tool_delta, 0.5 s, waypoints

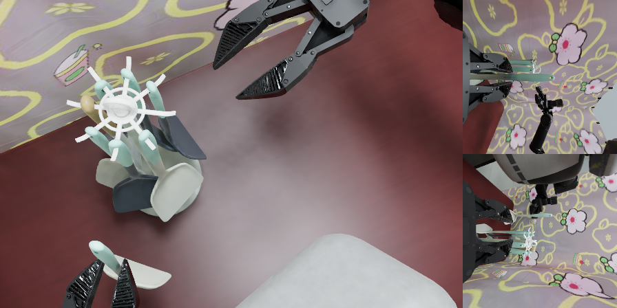R 1 608 219, -78 23 -58, -60 0 80, 40. L -132 652 12, 26 -6 96, 97 1 -26, 19. Camera 1017, 0 98 21, 100 0 0

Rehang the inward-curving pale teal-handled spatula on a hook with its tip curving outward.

R480360522509526499502 L500500500500500500481
